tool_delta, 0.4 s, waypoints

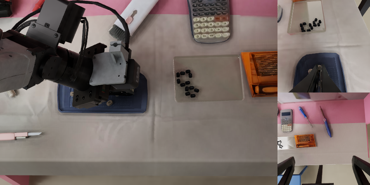R 360 532 281, 0 87 48, 100 2 -2, 98. L -44 813 296, 73 69 -5, -8 1 -100, 7. Camera 835, -3 94 34, 100 3 0

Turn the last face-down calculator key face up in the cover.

R500500500500500500500 L495515505492510500511
